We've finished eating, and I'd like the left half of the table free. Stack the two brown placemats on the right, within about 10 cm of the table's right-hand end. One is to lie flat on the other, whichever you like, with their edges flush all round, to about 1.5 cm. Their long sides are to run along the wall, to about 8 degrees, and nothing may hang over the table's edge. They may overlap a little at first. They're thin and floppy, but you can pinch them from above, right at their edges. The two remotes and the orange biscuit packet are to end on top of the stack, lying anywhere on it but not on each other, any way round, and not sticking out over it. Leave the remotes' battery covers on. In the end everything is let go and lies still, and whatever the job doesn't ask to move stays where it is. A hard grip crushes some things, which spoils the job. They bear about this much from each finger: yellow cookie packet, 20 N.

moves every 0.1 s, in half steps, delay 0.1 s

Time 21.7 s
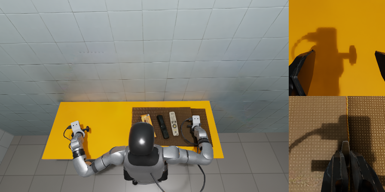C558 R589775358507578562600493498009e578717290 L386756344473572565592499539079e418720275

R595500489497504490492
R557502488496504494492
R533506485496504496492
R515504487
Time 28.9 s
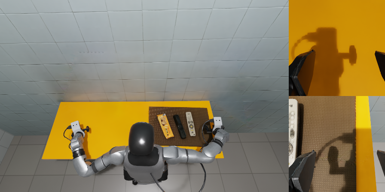C558 R613759350500575567600499501079e579709291 L386756344473572565592499539079e418720275

hold
hold
hold
hold
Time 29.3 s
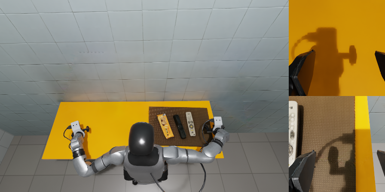C558 R613759351500574567600498501079e579709291 L386756344473572565592499539079e418720275

hold
hold
hold
hold
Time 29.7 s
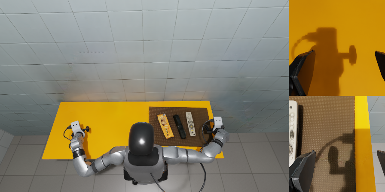C558 R613759350501574567600498501079e579709291 L386756344473572565592499539079e418720275

hold
hold
hold
hold
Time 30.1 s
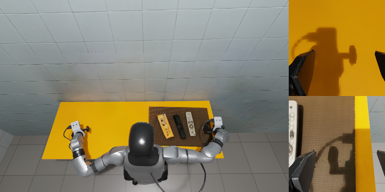C558 R613759350501574567600498501079e579709291 L386756344473572565592499539079e418720275

hold
hold
hold
hold
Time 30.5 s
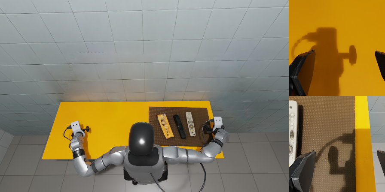C558 R613759350501574567600498501079e579709291 L386756344473572565592499539079e418720275

done
